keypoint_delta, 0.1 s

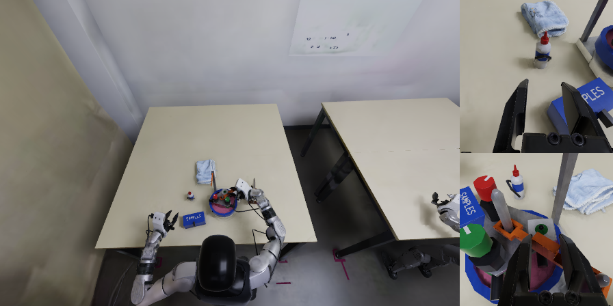R -11 921 453, -85 40 35, 37 -3 93, 27. L -305 940 342, 29 36 89, 95 -1 -31, 35. Camera 1072, -1 79 62, 100 2 0

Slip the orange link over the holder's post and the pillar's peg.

R502498500494499489505498514 L500500500504500499496500501
